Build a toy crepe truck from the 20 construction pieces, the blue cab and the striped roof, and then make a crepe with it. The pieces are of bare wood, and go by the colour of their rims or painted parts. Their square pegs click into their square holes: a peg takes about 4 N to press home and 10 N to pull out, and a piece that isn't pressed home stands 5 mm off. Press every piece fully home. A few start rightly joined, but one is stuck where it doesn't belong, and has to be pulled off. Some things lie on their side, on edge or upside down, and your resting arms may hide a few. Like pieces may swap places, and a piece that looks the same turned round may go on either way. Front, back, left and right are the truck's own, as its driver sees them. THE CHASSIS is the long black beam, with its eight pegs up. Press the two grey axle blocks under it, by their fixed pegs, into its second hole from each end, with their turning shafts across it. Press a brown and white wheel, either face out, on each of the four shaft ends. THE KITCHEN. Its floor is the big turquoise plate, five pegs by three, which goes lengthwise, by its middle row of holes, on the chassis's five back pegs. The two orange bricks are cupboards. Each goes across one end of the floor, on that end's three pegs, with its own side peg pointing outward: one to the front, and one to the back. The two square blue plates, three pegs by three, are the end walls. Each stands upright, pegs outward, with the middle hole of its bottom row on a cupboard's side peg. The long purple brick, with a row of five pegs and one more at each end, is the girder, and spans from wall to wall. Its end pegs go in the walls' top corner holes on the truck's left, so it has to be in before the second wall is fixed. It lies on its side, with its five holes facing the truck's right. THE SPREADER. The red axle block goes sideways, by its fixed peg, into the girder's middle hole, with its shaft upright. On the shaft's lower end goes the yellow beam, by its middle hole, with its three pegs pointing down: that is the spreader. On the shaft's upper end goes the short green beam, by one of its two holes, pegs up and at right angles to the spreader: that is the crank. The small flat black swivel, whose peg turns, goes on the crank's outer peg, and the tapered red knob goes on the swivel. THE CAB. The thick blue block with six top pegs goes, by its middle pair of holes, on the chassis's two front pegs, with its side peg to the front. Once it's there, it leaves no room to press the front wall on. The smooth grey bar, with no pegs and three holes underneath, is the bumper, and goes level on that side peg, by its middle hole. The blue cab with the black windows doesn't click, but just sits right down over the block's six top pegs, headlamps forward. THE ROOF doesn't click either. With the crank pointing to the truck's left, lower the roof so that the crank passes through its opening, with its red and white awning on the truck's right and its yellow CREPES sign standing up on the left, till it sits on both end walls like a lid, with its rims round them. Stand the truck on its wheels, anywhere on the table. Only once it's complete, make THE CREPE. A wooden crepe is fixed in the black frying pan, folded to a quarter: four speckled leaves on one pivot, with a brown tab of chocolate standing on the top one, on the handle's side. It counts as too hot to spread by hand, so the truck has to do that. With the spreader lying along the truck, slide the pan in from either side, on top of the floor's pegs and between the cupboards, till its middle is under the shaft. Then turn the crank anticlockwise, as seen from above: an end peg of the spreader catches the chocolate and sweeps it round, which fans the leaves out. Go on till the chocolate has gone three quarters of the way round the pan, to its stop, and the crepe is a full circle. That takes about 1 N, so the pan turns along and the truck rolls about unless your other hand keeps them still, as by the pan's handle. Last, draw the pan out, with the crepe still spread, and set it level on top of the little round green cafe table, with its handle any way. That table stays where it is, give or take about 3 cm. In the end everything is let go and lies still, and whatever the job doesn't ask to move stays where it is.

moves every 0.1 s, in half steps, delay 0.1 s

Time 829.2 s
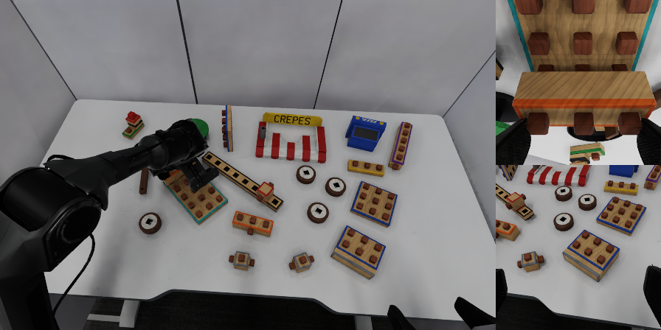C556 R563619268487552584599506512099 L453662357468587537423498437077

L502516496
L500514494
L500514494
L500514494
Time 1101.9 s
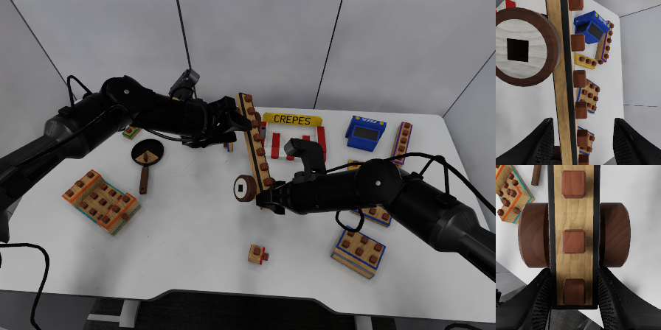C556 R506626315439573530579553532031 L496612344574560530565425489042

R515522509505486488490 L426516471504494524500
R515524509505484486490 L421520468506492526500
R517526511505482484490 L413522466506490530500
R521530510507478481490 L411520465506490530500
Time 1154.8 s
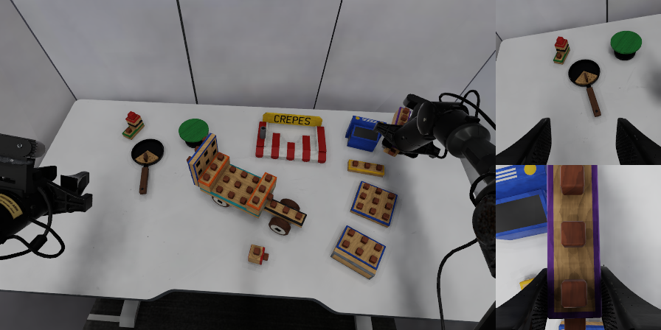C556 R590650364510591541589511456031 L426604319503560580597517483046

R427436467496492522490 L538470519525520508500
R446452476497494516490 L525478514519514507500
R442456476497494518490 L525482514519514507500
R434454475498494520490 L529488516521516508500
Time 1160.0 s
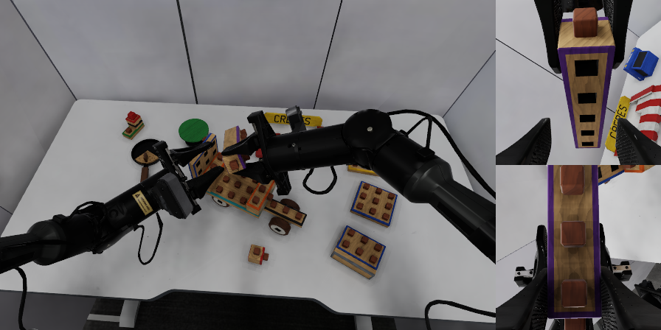C556 R490607324417552521538580454031 L488611330579502561532584456046

R498498496 L506496502
L504498502
hold
hold
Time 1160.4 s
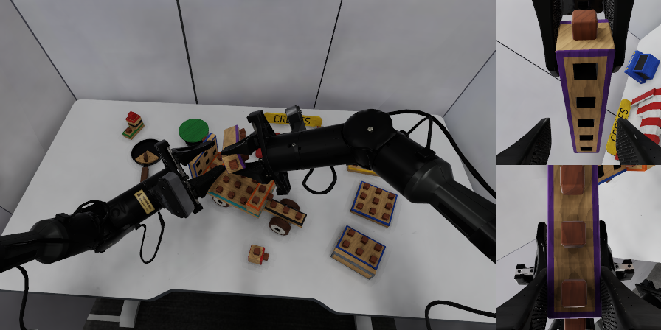C556 R490607323417551521538581455031 L489611330579501561533584457046

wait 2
L513502509498502498500
L525502516496502496500
L530502520494502496500
L523502516494500496500
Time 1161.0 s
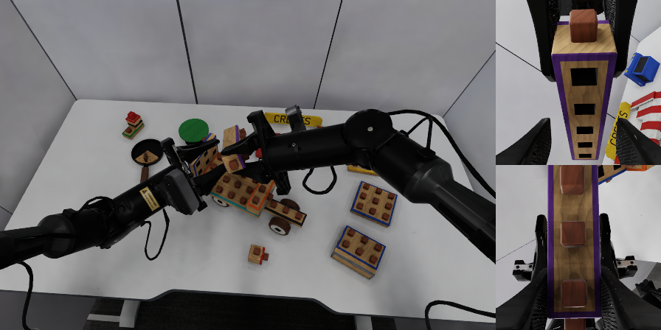C556 R490607323417551521538581455031 L491611332580500560533583456046

L517504515
L515506513
L513506513
L513506513
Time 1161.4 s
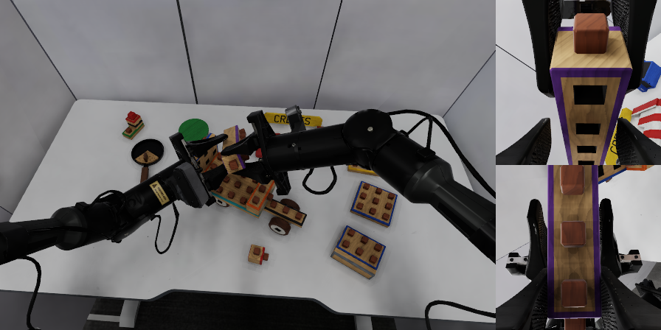C556 R490607323417551521538581455031 L495610334580499560534582455046

L511508513
L513508513
L507508510
L502506504500498502460
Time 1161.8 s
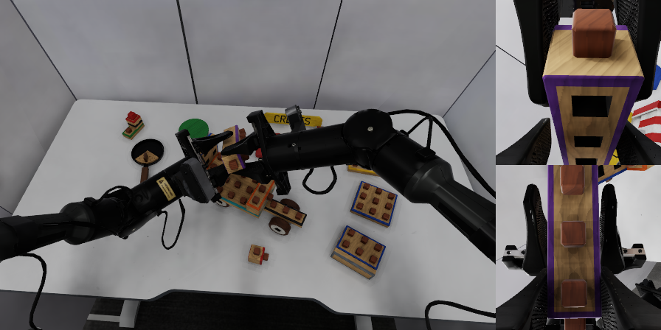C556 R490607323417551521538581455031 L497610336580499560535582454046

L500506502500498502460
L500504502500500502468
L498504502498500502469
L498504502498500502469
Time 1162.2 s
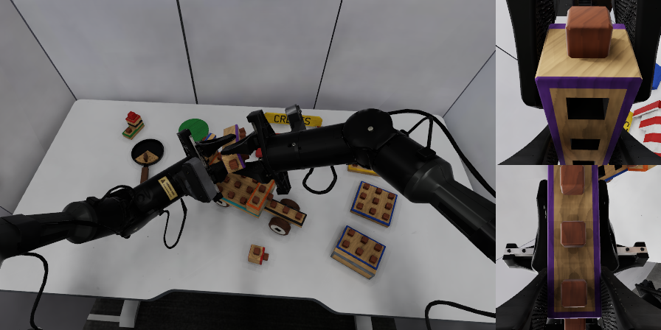C556 R490606323417551521538581455031 L498611336580499560535582455031

L498504502498500502469
L498504502
L498504502
hold
hold
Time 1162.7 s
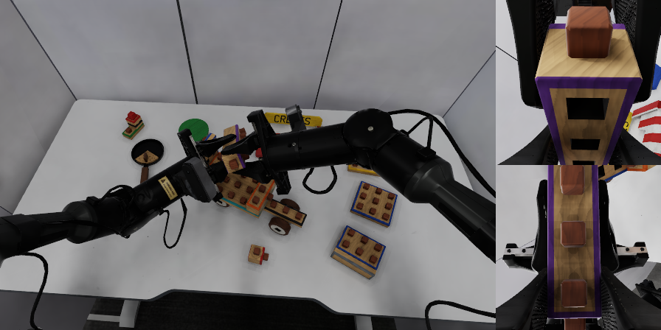C556 R490607323417551521538581455031 L498611336580500560534582454031

R500502498500500500517
R500502500500500500517
R500502500500500500514
L500494498
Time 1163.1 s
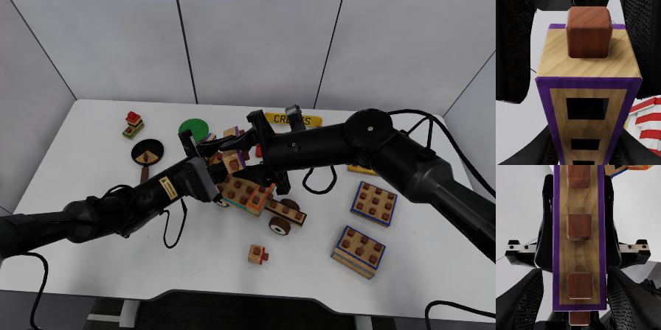C556 R490606323417551521538581455046 L498612337580502560533582453031

L502490496
L502492496
L500492498
R510496499 L500492498
R520492497 L500494498
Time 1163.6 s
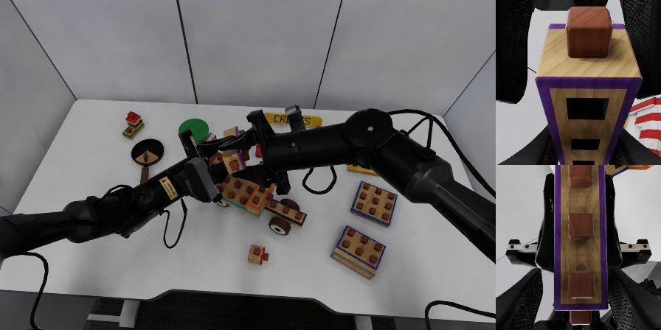C556 R490606323417551521538581455047 L498612337580502560533582453031

R529484492
R539482491
R551480488502498498500 L498498500498498498490
R561478483504498496500 L500498498494498496490
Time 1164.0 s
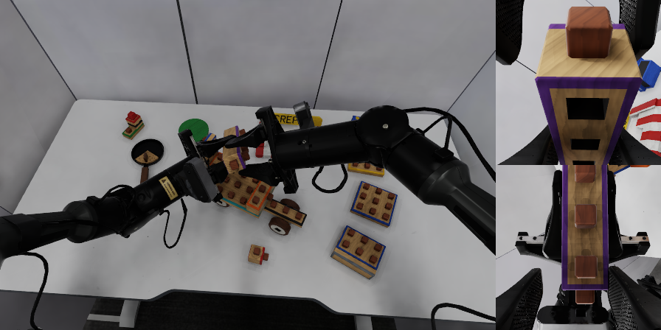C556 R493603322416550521537582455047 L498612336580501560533582454031

R561490481516490493500 L500496498489496493490
R553504480527484490500 L502494496487496491490
R541522481535478487500 L504494494481496487490
R533528483539476487500 L505496492477496486490
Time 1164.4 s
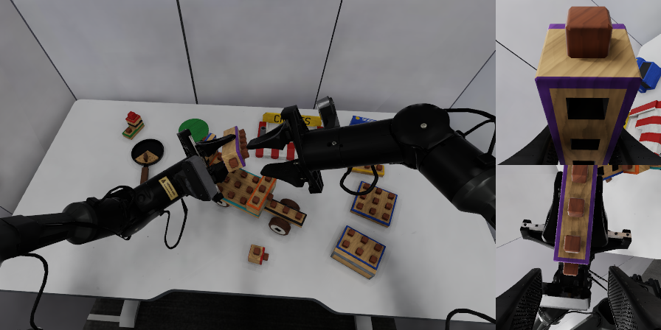C556 R502600319416550522541584465047 L497611337579501561537579451031

R529528484543476489512 L505494488471496482490
R527528484543476489512 L505494486466494478490
R527528484543474489507 L507494483462492475490
R527528484543474489500 L507494481458492473490
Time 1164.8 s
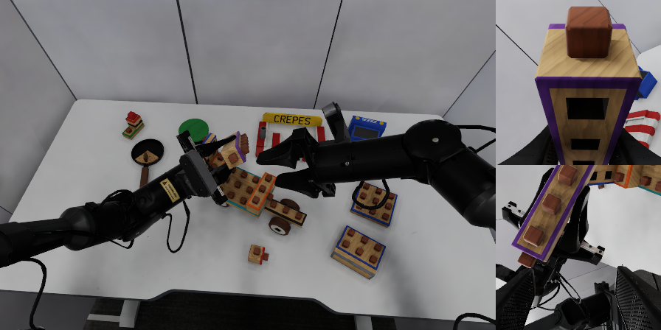C556 R506604316416550522550586491058 L498610335577502563546567442031

R527526484543474489500 L507494481456492471490
R525526484543474489500 L504496480456494471490
R525526484543474489500 L505500482456494471490
R525526484543474489500 L507504481456494471490
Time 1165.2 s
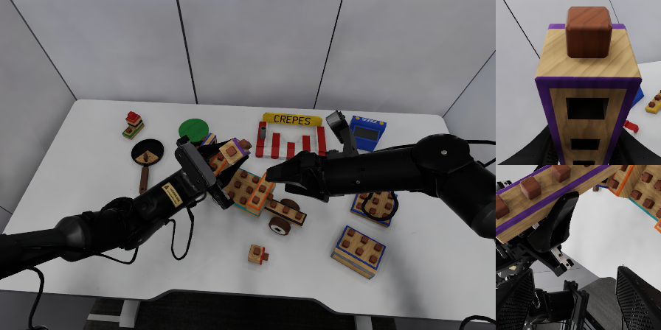C556 R510608314416550522554582519059 L498608333575504566558545432031

R527528482543474491500 L507506481456492471490
R527528482543474491500 L507508481456492469490
R525526482543474491500 L506510479456492471490
R525526482543476489500 L506510479456492471490
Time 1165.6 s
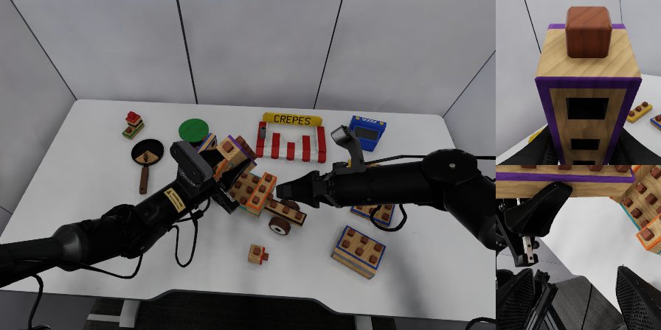C556 R514612311416550522554571546059 L499609331573508568566519428031

R525526482543476489500 L508510479456494471490
R525526482543474489500 L508512477456494471490
R525526482543474491500 L508512477456494471490
R525526482543474491500 L508514477456494471490
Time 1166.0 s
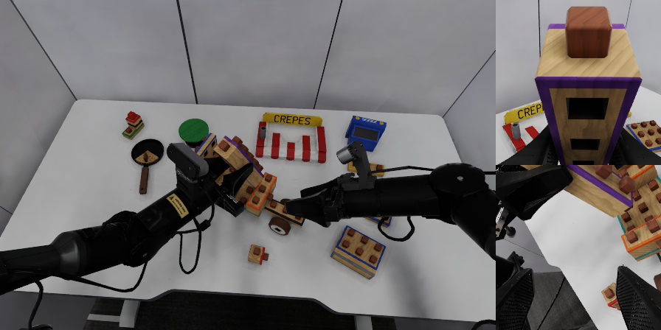C556 R518616308416550522550554568059 L499612329571513569571491430031

R523524482541476491500 L508512477456494471490
R521524482539476491500 L508512477456494471490
R517520485532480494500 L508510477456494471490
R511518487528482494500 L508510477458494471490
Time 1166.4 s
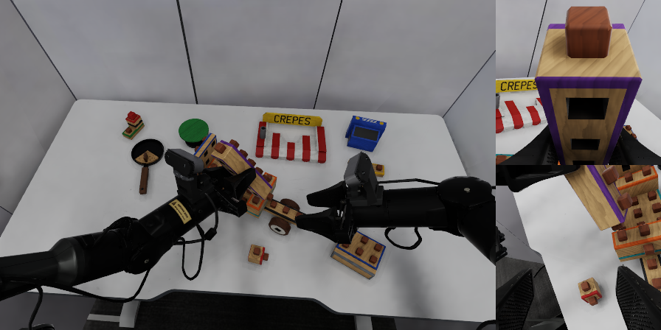C556 R521620306416549522542533584059 L500614327570517569570464438031

R501518492520486497500 L508510477458494471490
R492520495516488497500 L508510477458494471490
R484522499510492499500 L508514475456494471490
R480526503506496498500 L510516475456494471490
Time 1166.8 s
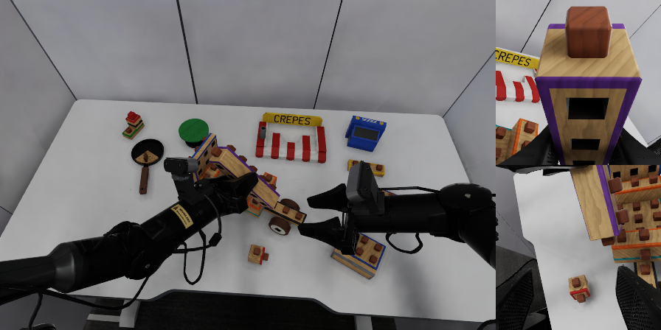C556 R521621304415548522535521591059 L501616324570522568565441452031

R486524505 L510520475456494471490
R494520504 L510524475458494471490
R498516502 L510528475458496473490
R500514502 L510530477458496473490
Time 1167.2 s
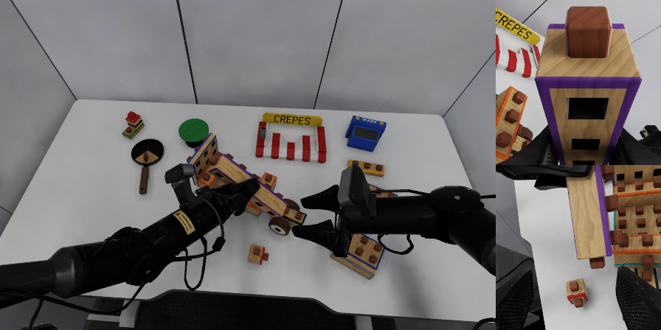C556 R519623304415548522534518592059 L501620321570526566555421472031

R500514502 L509524483471498482490
R500512502 L511524483475500484490
R500510502 L513522483477500486490
R500506500 L513520483479500488490
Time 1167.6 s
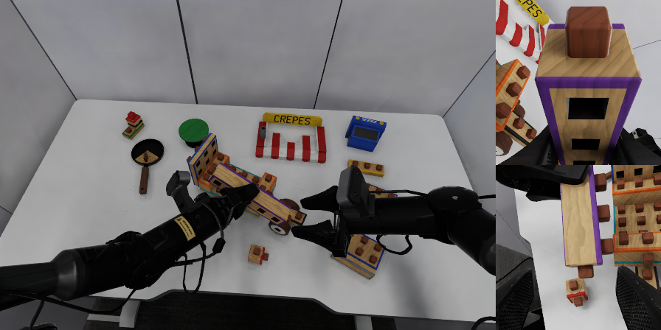C556 R519624304415548522534519592059 L501624319571528564545411489031

L511520483479500490490
L509520483481500489490
L509520485481500489490
L511518485483500491490
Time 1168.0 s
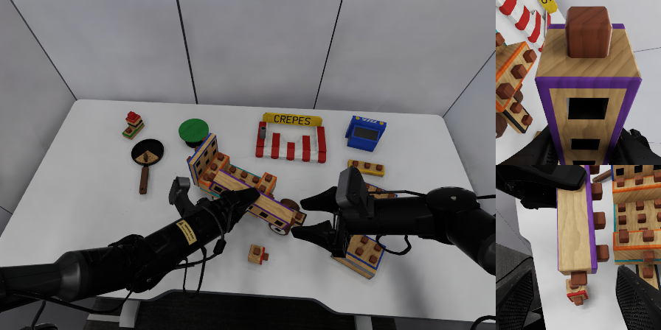C556 R519624304415549522535519592059 L502626318572530563538407501031

L511514487487502493490
L509514487490502495490
L507512489494502498490
L507510491
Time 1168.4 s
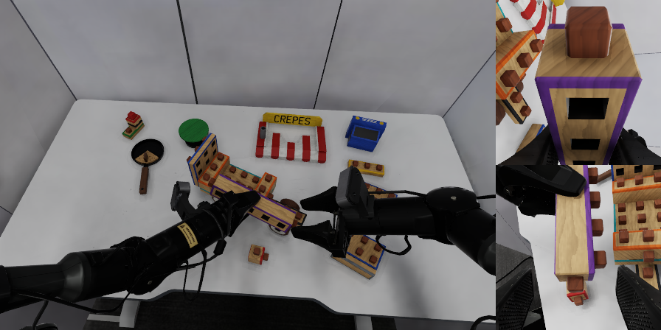C556 R519624304415549522535519592059 L502628317572531562533406509031

L507508491
L506508494
L506508494
L506508494
L504506496
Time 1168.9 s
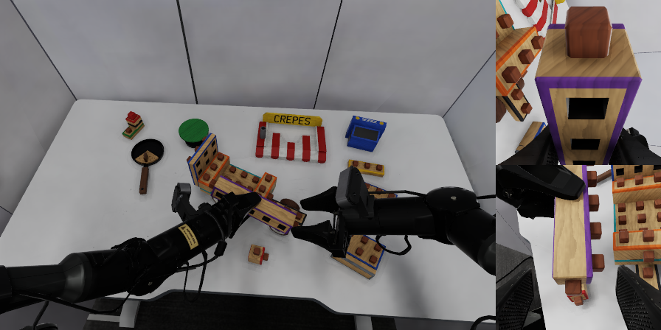C556 R519624304415549522535519592059 L503628316573531561533406509031

L502504498
L502502498
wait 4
R496506504502500500500
R492512507502498500500
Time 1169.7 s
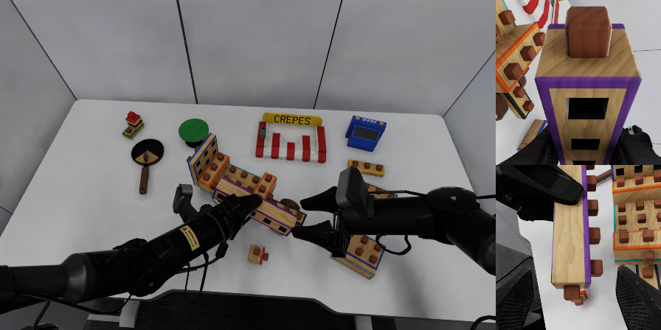C556 R519624304415549522535519592059 L503629316573532561534406509031

R481518509
R475518510
R475516508
R479512508
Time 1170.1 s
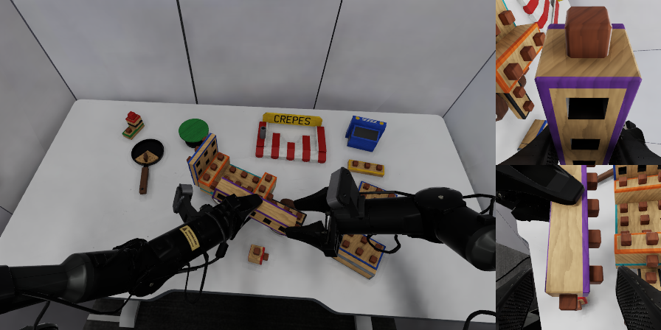C556 R516627305415549521534519592059 L503629316573532561534406509031

R480510505
R482508505
R484508505
R486508505
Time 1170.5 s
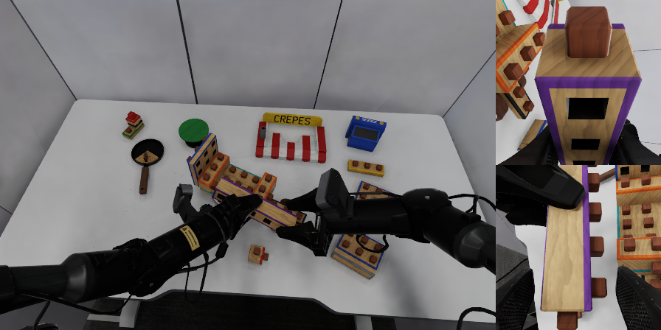C556 R513629306415549521534519592059 L503629316573532561534406509031

R486508507
R490504505502500502460
R496502504502500502460
R498498502502500502460
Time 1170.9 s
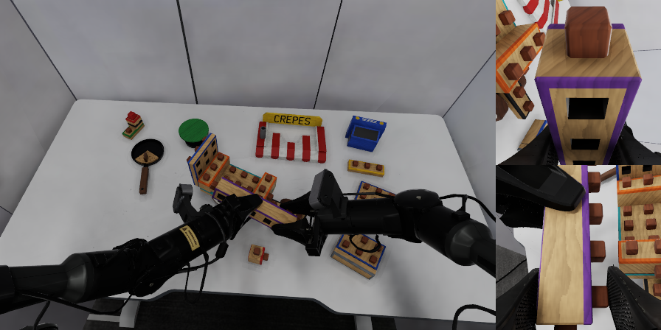C556 R511630307415548521534519592044 L503629316573532561534406509031

R500498502500500500460
R500498502500500500460
R500498502500500500460
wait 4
L500498500500500500517
L500498500500500500517
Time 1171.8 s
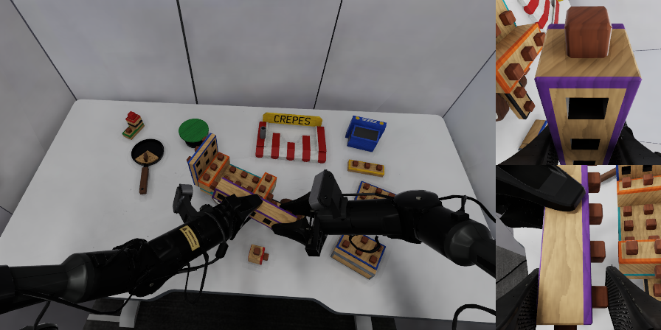C556 R511630307415548521534519592043 L503629315573532561534406509032

L500498500500500500514
hold
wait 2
L492494495
L485492489
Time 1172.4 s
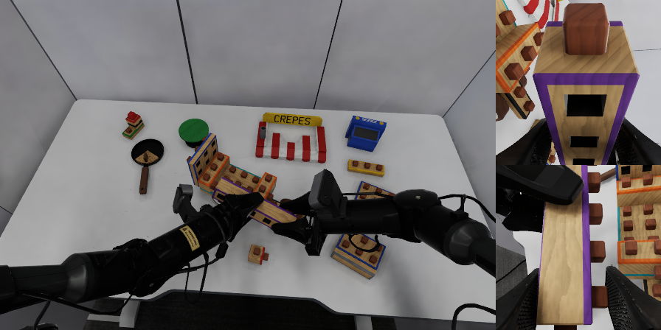C556 R511631307415548521534518592043 L503629315573532561534406509047

L473488482
L464492477
L452490476498498506500
L442486478499496508500
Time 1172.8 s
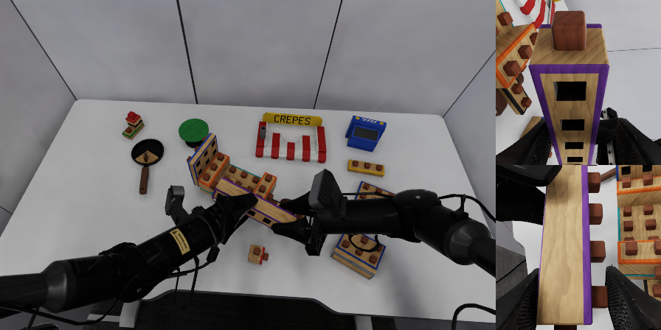C556 R511630307415548521534518592043 L500626313573531561533406508047

L429482491499494514500
L420476504497492518500
L432486509497492518500
L420476502498494522500
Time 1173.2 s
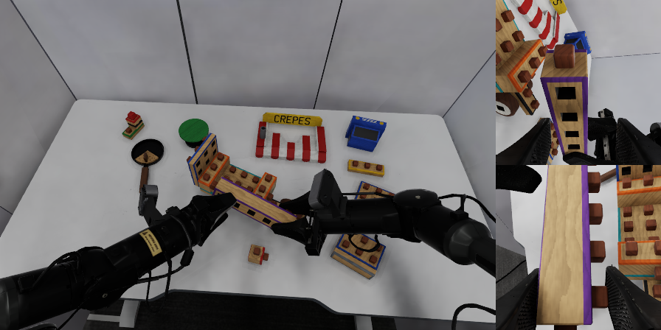C556 R511630307415548521533518592043 L489621311570534563538408508047

L404458499500496526500
L396440474502506528500
L400438449504514528500
L424446429508522523500
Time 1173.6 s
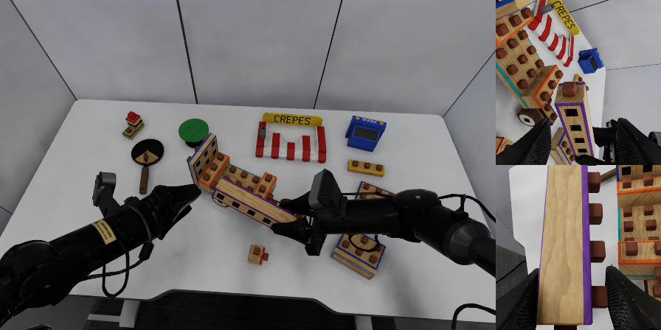C556 R511630307415548521533518592043 L474612310564542565549413508047

L448456422512526521500
L463466429511524519500
L466478454514522527500
L466488476515520535500
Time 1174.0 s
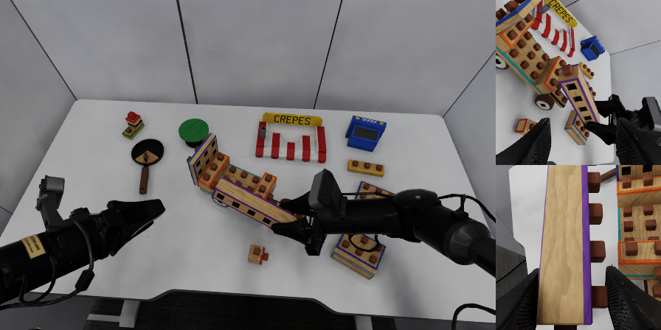C556 R511630307415548521533518592043 L464604300566544560559419495047

L466496501517520541500
L467500517517520541500
L468504526517522541500
L468506532515522541500
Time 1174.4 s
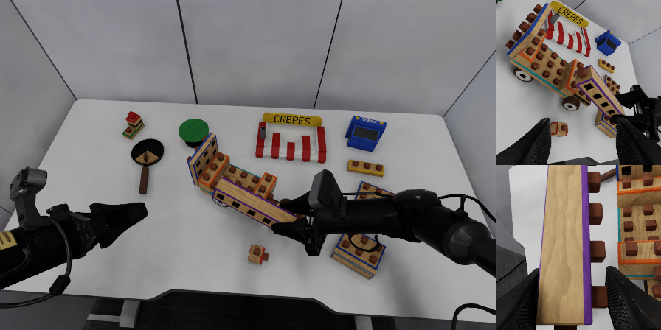C556 R511630307415548521533518592043 L458602300561552560574435481047

L466506533515522543500
L467506535515520543500
L463518547511514545500
L458532559510510547500
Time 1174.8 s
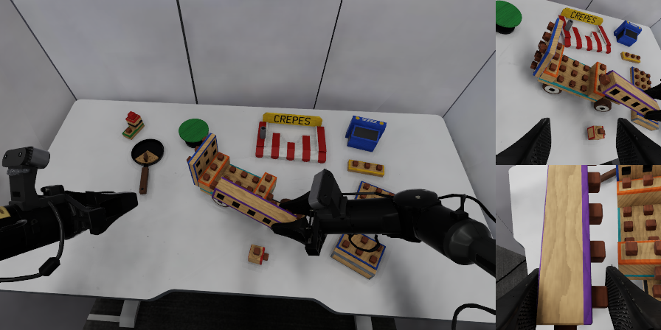C556 R511630307415548521533518592043 L453602306554559559584457467047

L469544571505504540500
L482552578503500534500
L492554579500498528500
L496536554499496516500
